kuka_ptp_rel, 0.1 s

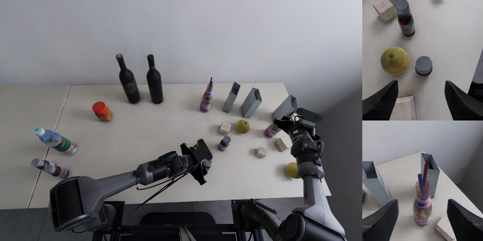R joints -27 72 -44 1 10 -1, 332 -474 250, 75 -38 -53, -45 -89 0, 64. L joints -65 96 -67 1 34 -1, 182 -86 174, 25 -49 -84, -90 -44 -1, 64. Camera -3 9 861, 48 -3 -88, -1 -100 2

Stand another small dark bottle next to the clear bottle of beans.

R: GRIP(64.5)
L: PTP_REL {A1 0.03, A2 -0.06, A3 0.07, A4 -0.03, A5 -0.01, A6 0.05}
L: GRIP(64.6)
